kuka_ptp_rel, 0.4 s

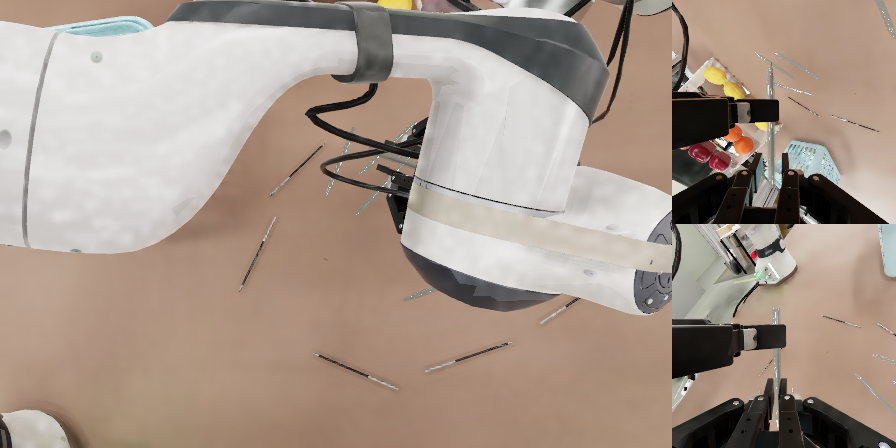R joints 49 26 -14 -101 57 102 -94, 358 -10 216, -58 50 -64, 81 38 -44, 8. L joints -50 32 -31 -91 56 83 8, 344 35 252, 56 52 -64, -83 33 -46, 25. Camera 7 -2 851, 39 14 -91, 8 -99 -12

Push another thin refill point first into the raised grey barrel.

R: PTP_REL {A1 0.06, A2 0.05, A3 -0.02, A4 0.08, A5 0.03, A6 -0.04, A7 0.05}
R: GRIP(0.3)
L: GRIP(24.6)
